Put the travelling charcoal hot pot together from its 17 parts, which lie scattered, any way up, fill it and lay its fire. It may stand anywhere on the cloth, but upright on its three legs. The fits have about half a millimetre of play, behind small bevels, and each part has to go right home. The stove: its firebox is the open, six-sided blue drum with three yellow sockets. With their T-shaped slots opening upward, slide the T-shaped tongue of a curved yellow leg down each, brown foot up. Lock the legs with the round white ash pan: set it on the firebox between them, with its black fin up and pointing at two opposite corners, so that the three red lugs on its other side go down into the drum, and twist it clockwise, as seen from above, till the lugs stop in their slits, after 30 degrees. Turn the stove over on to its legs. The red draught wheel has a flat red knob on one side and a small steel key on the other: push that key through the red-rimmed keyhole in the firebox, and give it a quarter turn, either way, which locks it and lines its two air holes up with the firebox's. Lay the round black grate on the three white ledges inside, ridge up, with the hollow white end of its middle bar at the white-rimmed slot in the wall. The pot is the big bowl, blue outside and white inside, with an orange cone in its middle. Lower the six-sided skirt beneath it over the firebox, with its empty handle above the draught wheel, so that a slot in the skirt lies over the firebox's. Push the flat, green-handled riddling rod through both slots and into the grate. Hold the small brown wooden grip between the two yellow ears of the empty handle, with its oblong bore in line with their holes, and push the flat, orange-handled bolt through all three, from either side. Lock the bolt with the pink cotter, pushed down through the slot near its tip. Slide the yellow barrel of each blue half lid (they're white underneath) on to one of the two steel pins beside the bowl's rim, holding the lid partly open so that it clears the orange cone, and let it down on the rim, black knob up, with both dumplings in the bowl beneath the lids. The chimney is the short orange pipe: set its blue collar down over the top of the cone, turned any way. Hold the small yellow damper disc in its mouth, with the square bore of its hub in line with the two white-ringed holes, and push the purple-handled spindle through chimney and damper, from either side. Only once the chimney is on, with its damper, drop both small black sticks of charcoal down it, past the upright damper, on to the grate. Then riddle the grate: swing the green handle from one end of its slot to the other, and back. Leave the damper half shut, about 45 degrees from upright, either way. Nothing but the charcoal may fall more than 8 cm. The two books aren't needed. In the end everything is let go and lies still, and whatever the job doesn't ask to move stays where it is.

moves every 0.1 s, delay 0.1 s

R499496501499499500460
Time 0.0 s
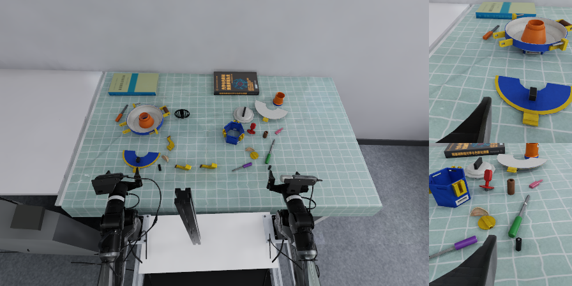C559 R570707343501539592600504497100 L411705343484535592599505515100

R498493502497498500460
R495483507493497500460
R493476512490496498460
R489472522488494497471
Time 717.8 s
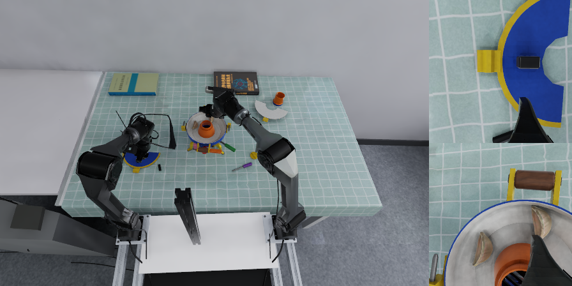C559 R499698408483589543598517504030 L421724371475597505508497600041

L496503494496500502500
L496503494496500502500
L497503493496500502500
L497503494496500502500
L497503494496500502500
L496503493496500502500
L496502494496500502500
L497502494496500502500
L497502494496500502500
L497502494497500502500
L497502494497500502500
L497502494497500502500
L497502494497500502500
L497502495497499502500
L497502495497499502500
L498502495497500501500
L498502496497500501500
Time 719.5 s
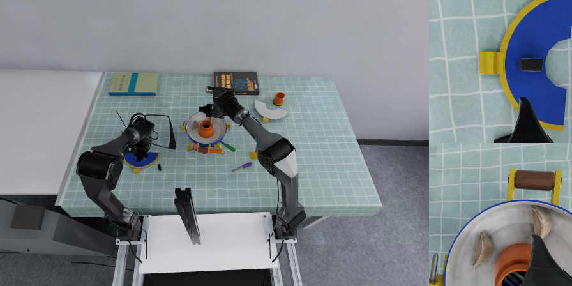C559 R499698408483589543598517504030 L421724371474597504508498600041

L498502496497500501500
L498502496497500501500
L498501496497500501500
L499501496497500501500
L499501496
L499501496
L499501497
L499501497
L499501497
L498501497
L499501497
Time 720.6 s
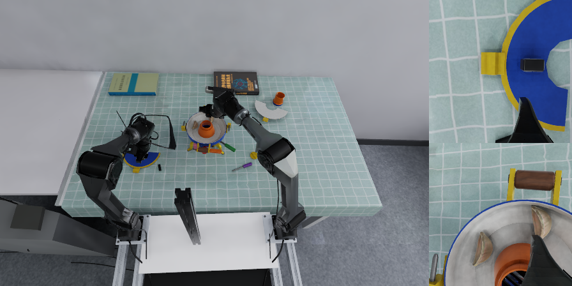C559 R499698408483589543598517504030 L420724370474596503507499600041

L499501498
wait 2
L498502499
L496503499
L491507500
L487511500
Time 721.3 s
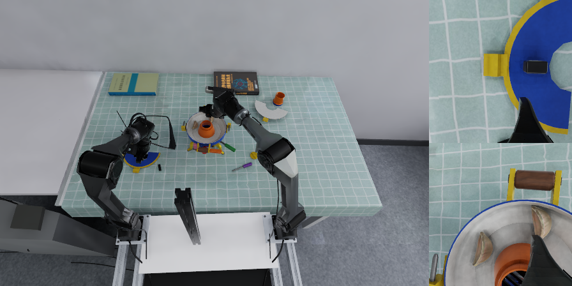C559 R499698408483589543598517504030 L420725370473596502507500600041

L485516501498501500500
L485518502
L490513502
L493513501
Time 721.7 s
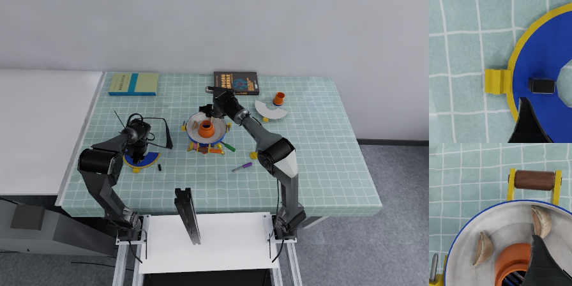C559 R499698408483589543598517504030 L415729370473596500506502600041

L494514501
L495513501
L496512502
L497510502
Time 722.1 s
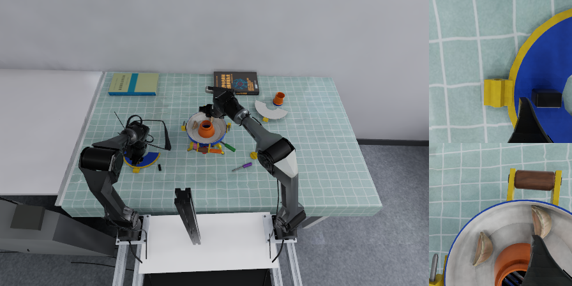C559 R499698408483589543598517504030 L413733370473596499507502600041

L497510501
L498508501
L498508500
L498509500
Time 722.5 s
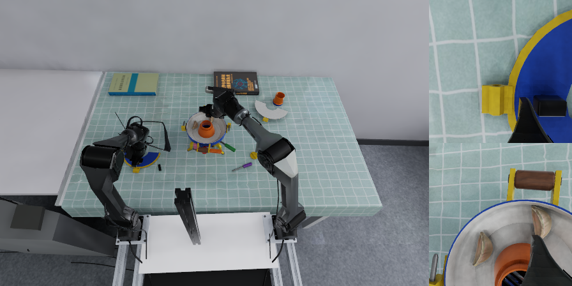C559 R499698408483589543598517504030 L412735370473596500507502600041

L498508500
L498506501
L499504501
L500503501
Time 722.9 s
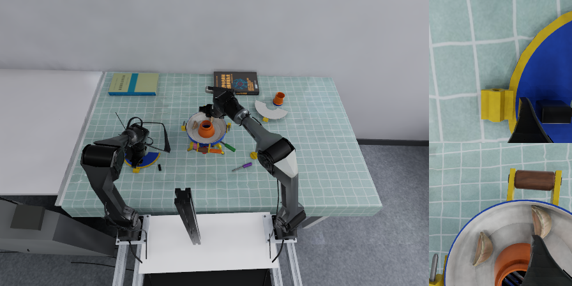C559 R499698408483589543598517504030 L412737370473596500508503600041

L500502500
hold
hold
hold
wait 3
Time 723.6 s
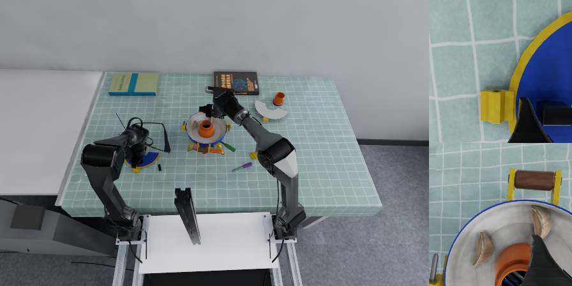C559 R499698408483589543598517504030 L412737370473596500508502600041

hold
hold
L500500500500500500460
L500500500500500500460
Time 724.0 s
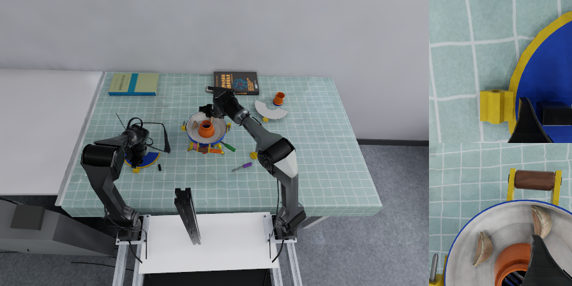C559 R499698408483589543598517504030 L412738370473596500508502600034

L500500500500500500474
L500500500500500500478
L500500500500500500478
L500500500500500500478
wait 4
L500497500
L501494500
L501486500
L501478500
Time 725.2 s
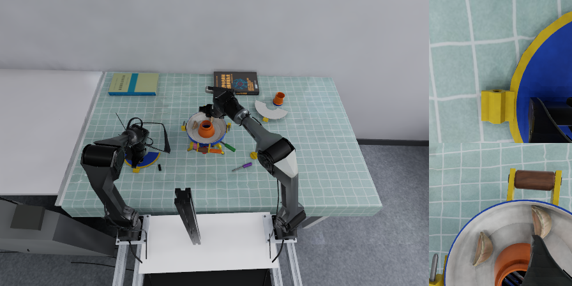C559 R499698408483589543598517504030 L412737370473596500508502600024

L502470501
L504467501
L504473500
L504479499
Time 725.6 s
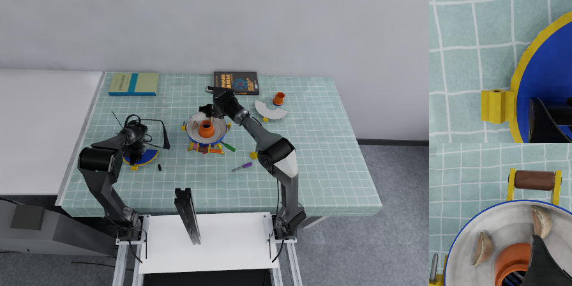C559 R499698408483589543598517504030 L411731370472596500507502600024

L504486500
L504489501
L504491501
L504492501
